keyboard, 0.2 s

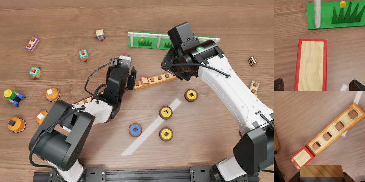R 119 736 346, -17 93 31, 85 30 -42, 31. L -47 833 390, 18 49 85, 98 1 -21, 58. Camera 903, 0 94 33, 100 0 0

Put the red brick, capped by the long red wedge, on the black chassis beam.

R> x31 L> d2 f6 w9 x1
